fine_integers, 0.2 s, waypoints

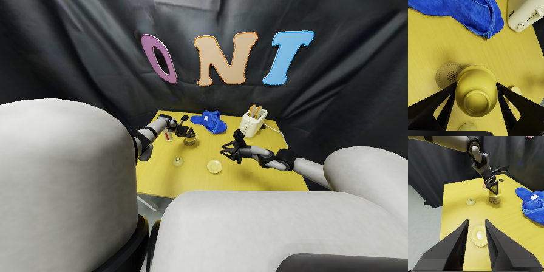R 407 -32 232, 38 84 -37, 91 -42 -2, 32. L 627 158 109, 30 -59 -75, -50 -77 41, 77. Base. Camera 62 61 679, 70 0 -72, 1 -100 0
40659,-3204,23248,-18554,-11620,-12331,3231,62671,15776,10910,24546,-5491,6123,7661,0,0,0

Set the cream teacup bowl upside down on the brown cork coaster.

41043,-3433,24040,-19337,-12106,-11881,3348,64920,18523,10794,25808,-6400,6043,3581,0,1,-1
